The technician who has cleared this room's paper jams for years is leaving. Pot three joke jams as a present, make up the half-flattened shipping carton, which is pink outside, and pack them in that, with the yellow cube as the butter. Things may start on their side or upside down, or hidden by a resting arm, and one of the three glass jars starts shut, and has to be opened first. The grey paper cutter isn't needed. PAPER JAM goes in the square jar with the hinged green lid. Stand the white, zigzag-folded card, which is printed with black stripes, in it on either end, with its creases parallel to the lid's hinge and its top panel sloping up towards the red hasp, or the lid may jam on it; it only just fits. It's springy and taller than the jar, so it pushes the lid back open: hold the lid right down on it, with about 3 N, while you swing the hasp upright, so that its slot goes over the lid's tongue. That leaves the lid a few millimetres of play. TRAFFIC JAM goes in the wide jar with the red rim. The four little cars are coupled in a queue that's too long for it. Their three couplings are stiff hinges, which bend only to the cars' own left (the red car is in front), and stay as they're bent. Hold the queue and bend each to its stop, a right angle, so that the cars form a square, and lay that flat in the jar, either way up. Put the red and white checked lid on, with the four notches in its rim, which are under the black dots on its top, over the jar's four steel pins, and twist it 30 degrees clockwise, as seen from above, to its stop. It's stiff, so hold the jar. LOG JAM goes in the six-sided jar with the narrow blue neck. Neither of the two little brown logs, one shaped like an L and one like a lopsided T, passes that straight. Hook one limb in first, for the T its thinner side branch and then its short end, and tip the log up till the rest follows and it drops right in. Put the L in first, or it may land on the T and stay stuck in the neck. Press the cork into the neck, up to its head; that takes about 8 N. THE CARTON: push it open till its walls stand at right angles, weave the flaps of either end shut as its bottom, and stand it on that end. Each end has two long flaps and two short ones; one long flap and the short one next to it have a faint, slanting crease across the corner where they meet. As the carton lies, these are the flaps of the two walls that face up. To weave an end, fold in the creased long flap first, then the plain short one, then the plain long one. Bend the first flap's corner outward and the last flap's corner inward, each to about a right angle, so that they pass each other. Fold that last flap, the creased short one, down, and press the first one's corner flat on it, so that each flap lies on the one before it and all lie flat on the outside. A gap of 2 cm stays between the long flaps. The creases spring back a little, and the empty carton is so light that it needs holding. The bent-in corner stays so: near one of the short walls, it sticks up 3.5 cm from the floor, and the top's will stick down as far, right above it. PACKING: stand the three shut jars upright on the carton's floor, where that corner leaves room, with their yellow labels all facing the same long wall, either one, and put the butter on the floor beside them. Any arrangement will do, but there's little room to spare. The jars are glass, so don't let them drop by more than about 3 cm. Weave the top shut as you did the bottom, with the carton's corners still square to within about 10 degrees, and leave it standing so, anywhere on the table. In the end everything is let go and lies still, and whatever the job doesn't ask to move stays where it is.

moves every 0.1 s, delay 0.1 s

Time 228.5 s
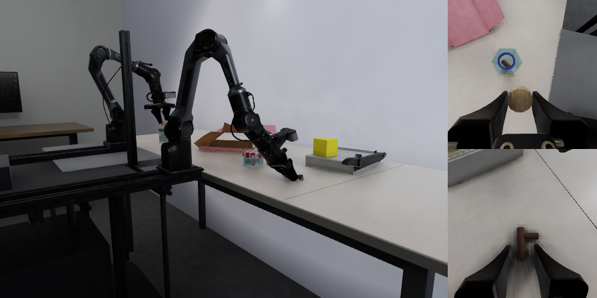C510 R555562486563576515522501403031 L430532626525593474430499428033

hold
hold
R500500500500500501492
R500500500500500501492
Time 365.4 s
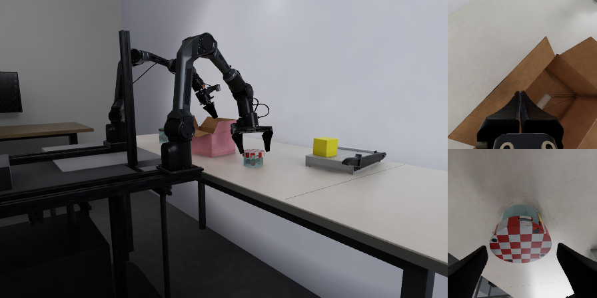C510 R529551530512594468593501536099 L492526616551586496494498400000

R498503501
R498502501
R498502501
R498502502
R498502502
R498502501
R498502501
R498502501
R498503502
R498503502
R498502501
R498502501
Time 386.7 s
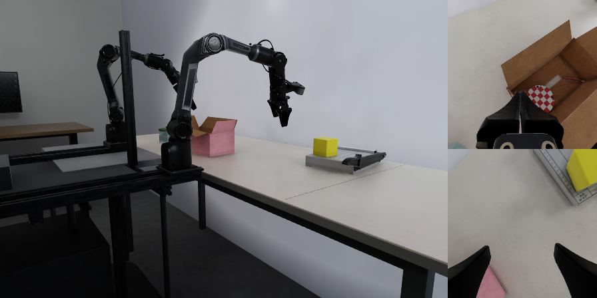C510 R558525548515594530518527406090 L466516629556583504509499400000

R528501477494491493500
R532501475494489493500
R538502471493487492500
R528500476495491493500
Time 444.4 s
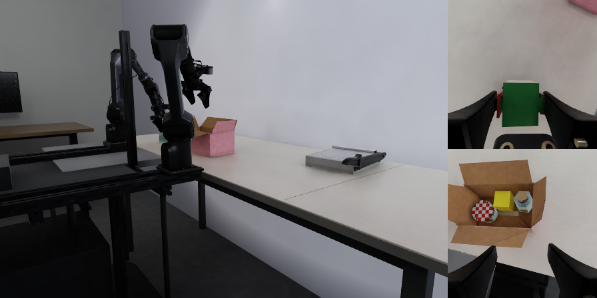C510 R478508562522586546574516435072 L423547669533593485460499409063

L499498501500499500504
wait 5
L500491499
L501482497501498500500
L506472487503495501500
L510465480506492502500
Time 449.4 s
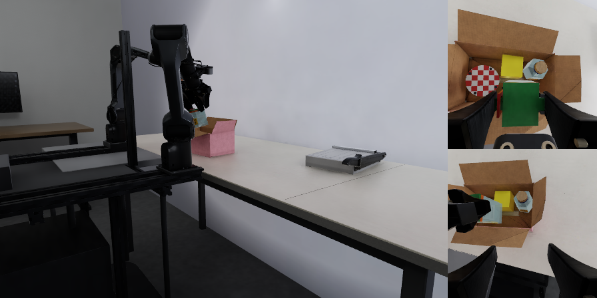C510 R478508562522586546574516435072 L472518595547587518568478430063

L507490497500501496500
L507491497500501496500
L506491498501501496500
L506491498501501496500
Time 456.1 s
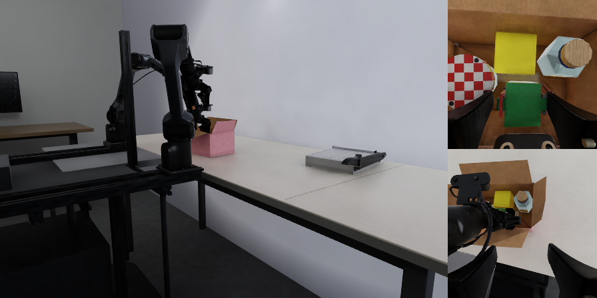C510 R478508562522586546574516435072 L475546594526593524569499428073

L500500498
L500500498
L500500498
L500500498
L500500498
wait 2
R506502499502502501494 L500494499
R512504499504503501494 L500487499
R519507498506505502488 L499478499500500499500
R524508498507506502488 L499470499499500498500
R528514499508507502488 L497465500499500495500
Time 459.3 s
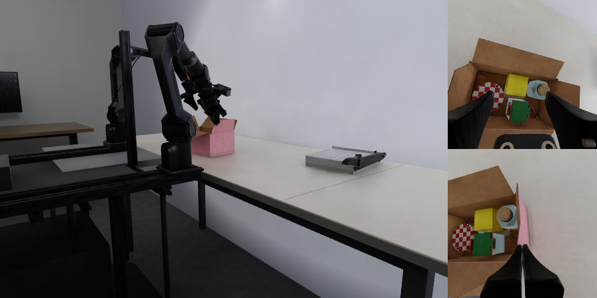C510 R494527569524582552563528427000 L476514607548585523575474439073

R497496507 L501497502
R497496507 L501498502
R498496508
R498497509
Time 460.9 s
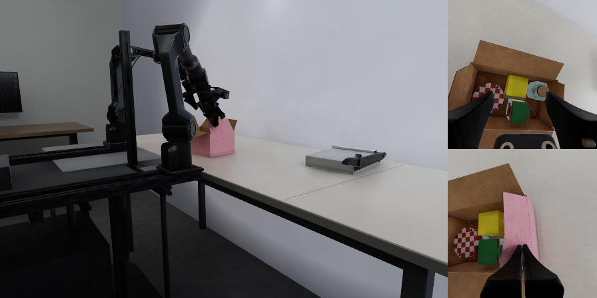C510 R493530577524583551563527427000 L477513608548585523575474439073

R502497504
R502497504
R502497504
R502497504
R501497503
R501497502
R500498501
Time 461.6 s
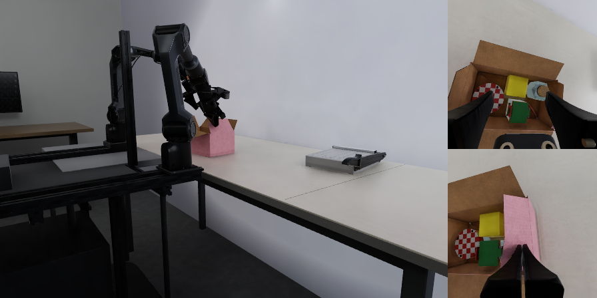C510 R493530577524582552563528427000 L477513608548585523575474439073

R500498501
hold
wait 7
R500498494500500497500 L504504496497503501494
R500495488501501495500 L508508493493506501494
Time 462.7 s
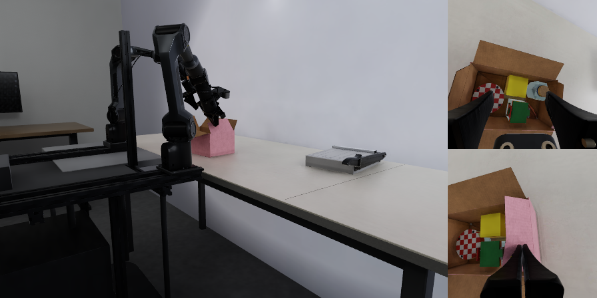C510 R494530578524582552563528427000 L477513608547585523575474439071

R500492480501502492500 L516514487487510501488
R499491474501502491500 L523519481483513500488
R500493476500502491500 L528522477481514498488
R501496479499502493500 L530523474480514496488
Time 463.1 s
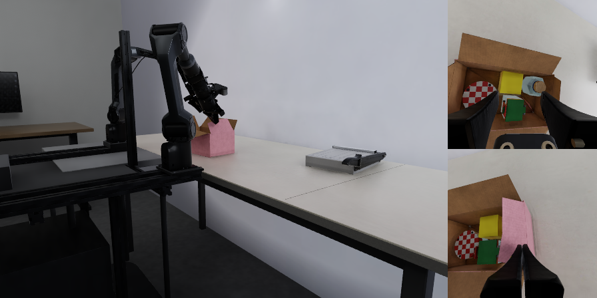C510 R494526572533577554564525427000 L482518605547588505569467436055

R501499486499501495500 L533524474480513493488
R501501490498501498500 L534525474481512491488
R501502493 L526519481486508492488
R500502494 L524520482489506491488
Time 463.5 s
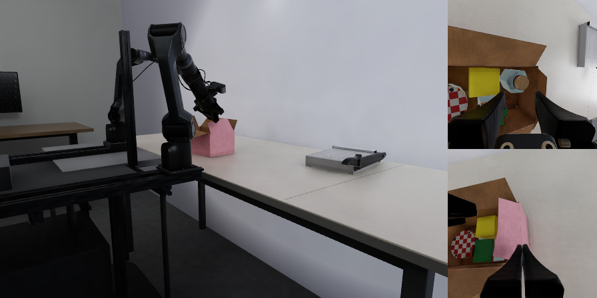C510 R494525570536576554564523426000 L492526597552583480557449436037

R500502494 L525521482490504491488
R500502495 L520517486493502492488
R500502495 L516508489496500495488
R499502495 L513499490498499498488
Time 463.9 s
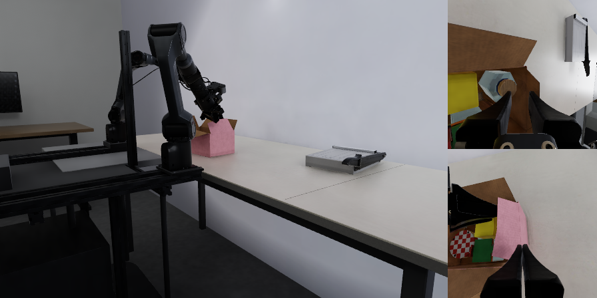C510 R494525570536576554564522426000 L498531592557577471551440438020

R499502495 L513494488499499499489
R499502495 L513492485499499499491
R500502495 L507496486500500500494
R500502495 L505498487500501500495
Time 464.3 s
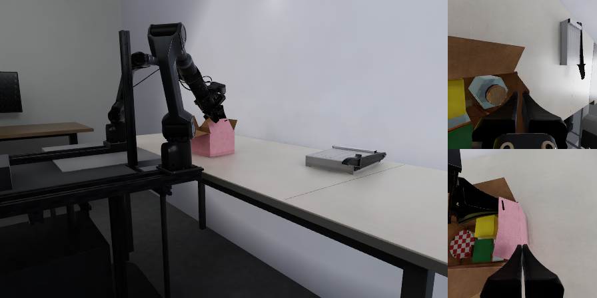C510 R494525570536576554564522426000 L502528590558576472551439440001

R500502495 L505499488
R499502495 L506499487
R499502495 L505499488
R500502495 L505500488
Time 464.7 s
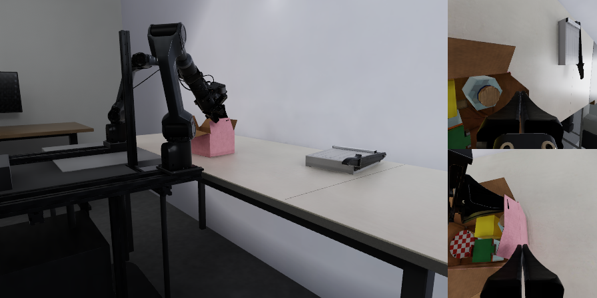C510 R494525570536576554564522426000 L504528588558576472550439439000

R500502495 L505500488499500500504
R500502495 L506500488
R499502495 L504500490
R499502495 L502501492
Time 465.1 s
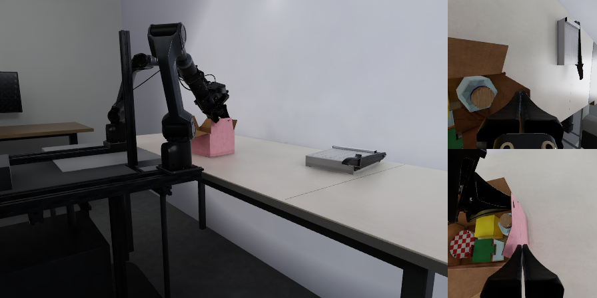C510 R494525570536576554564522426000 L506528586558576472551439439000

R499502495 L501501493
R500502495 L500500493
R500502495 L500501493
R500502495 L500501493
R500502495 L500501493
R499502495 L500501494
R499502495 L500501494
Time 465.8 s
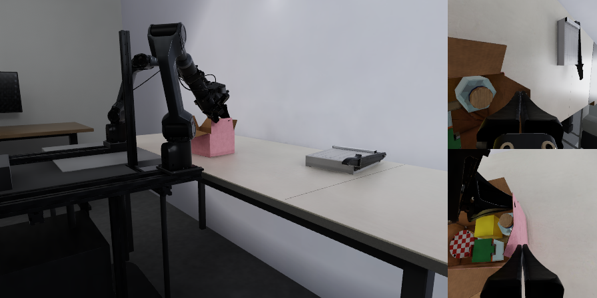C510 R494525570536576554564522426000 L506528586558576472551439439000

R499502496 L501501495
R500502496 L501501495
R500502496 L501501495
R500502496 L500500496
R499502496 L500500496
R499502496 L501501496
R499502496 L501501496
R500502497 L500500496
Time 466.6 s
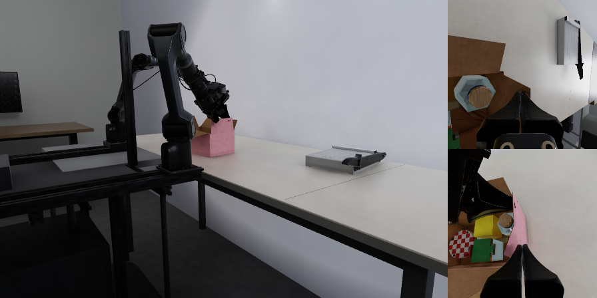C510 R494525569536577553564522426000 L506528586558576472551439439000

R500502497 L500500496
R499502497 L501500496
R499502497 L501500496
R499502497 L500500496
R500502497 L500501496
R500502497 L500501496
R500502497 L500500496
R499501497 L501500496
R499501498 L501500496
R500501498 L500500496
R500501498 L500500496
R500501498 L500500496
R499501498 L500501496
R499501498 L500501496
R500501498 L501500496
R500501498 L501500497
L501501497
R499501499 L501500497
R500501499 L501500497
R500501498 L501500497
R500501498 L501500497
R500501499 L501500497
L501500498
R500501498
hold
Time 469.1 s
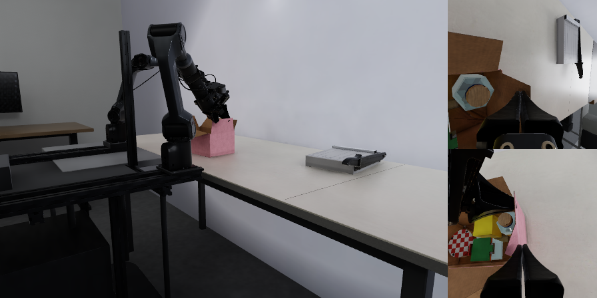C510 R494525569536577553564522426000 L506528585558576471550439439000

hold
R497502503
R495503508
R494503511
R495502514
R497501514
R498502513
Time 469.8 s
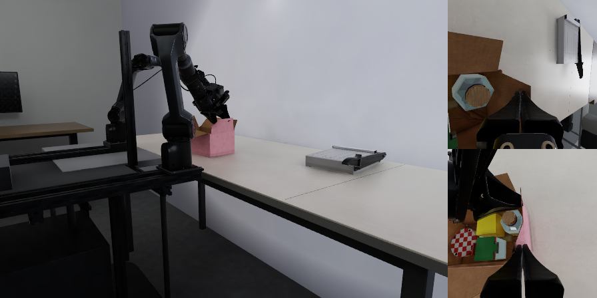C510 R492526572535577553564522426000 L506528585558576471550439439000

R499503512
R500504512
R501504511
R501504511
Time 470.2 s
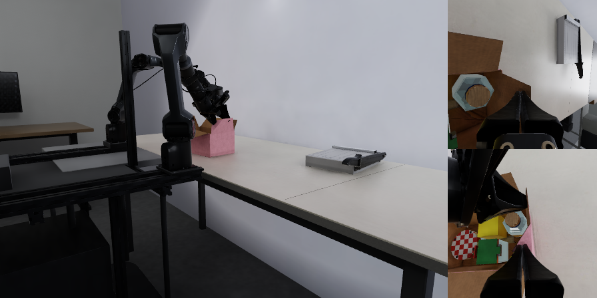C510 R492528575536577552563521425000 L506528584558576471550439439000

R501504511
R502504511
R503505511
R502504509
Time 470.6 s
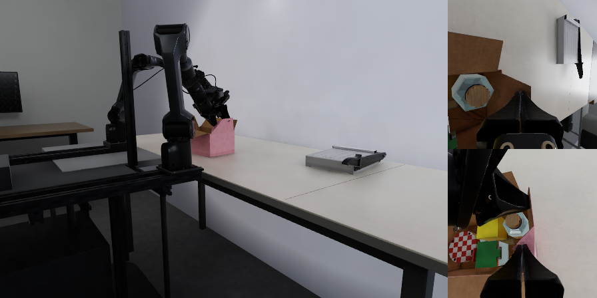C510 R492529577536577552563521425000 L506528584558576471550439439000

R502502507
R502501505
R503500504
R502500504
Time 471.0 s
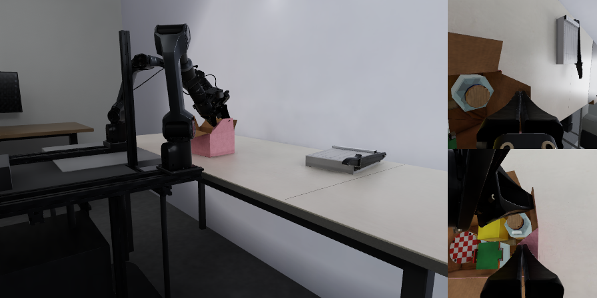C510 R492530578536577553564521426000 L506528584558576471550439439000

R502500504
R503500504
R502500504
R502500504
R502500504
R502500504
R502500504
R502500503
R502500502
hold
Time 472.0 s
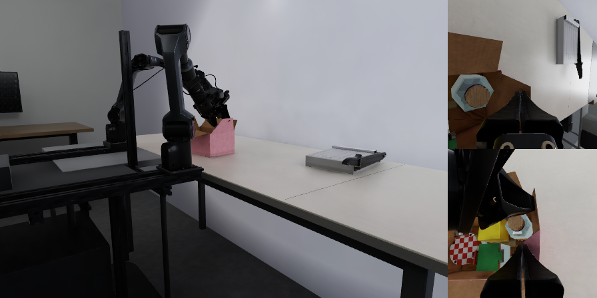C510 R492530579536577553564521426000 L506528584558576471550439439000

hold
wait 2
R498495497 L502501497
R496491493 L506502494
R495489491 L507502492
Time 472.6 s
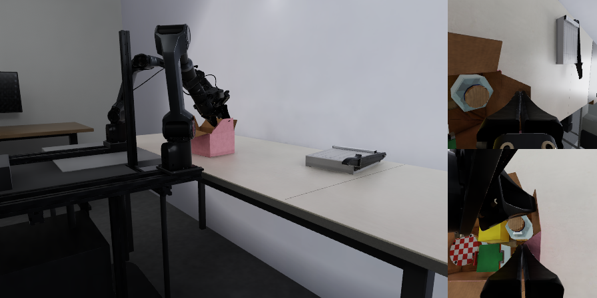C510 R492529579536577553564521426000 L507528584558576471551438440000

R494488490 L505503493
R493489492 L503503496
R493490493 L502503497
R494491494 L502502498
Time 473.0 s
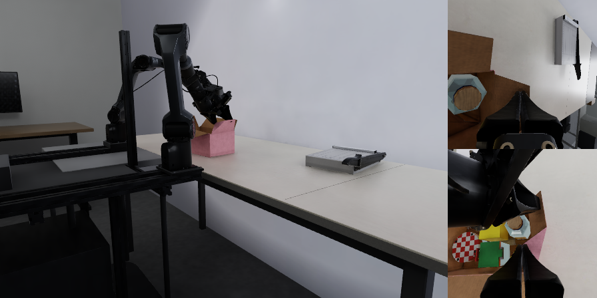C510 R491526576537577553563521426000 L508528582559576471551438441000

R495492494 L501502499
R494491493
R494492494 L499502500
R495494495 L499502500
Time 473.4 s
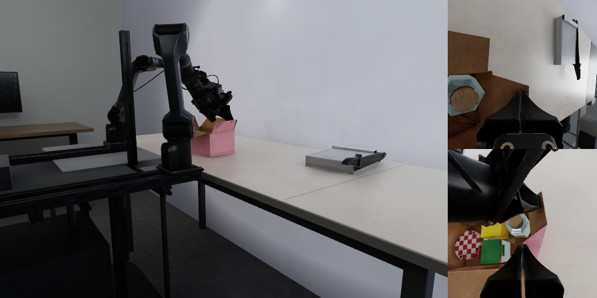C510 R490524575537577553563521426000 L509528581559576471551438440000

R497496497 L499502500
R497497497 L499502500
R497497498 L499502500
R497497498 L499502500
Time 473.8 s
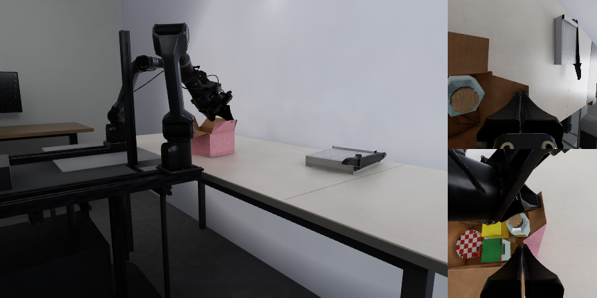C510 R490524574537577553563521426000 L509528581559576471550438440000

R497497498 L499502500
R497498497 L499502500
R497498497 L499502500
R498498498 L499502500
R498499498 L499502501
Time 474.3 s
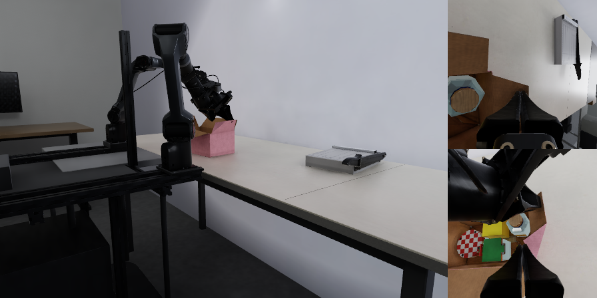C510 R490524574537577553563521426000 L509528581559576471550438439000

R498499498
R498499498
R498499498
R498499499
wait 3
R501500493501500500500 L494493503
R503500487501501500500 L489485505
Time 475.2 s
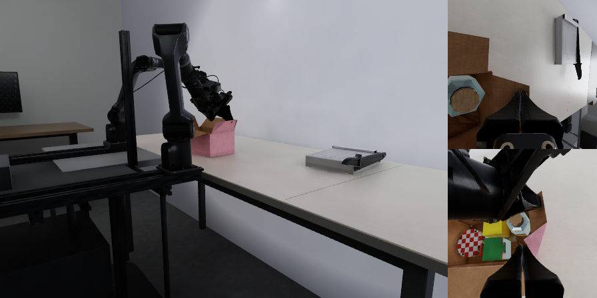C510 R489523574536576553564521426000 L509529581558576471550439439000

R506501480501503500500 L482474509
R508503476501504500500 L477465513500497499500
R509504475501504500500 L476464514500496498500
R508504477501504500500 L474466514500495498500
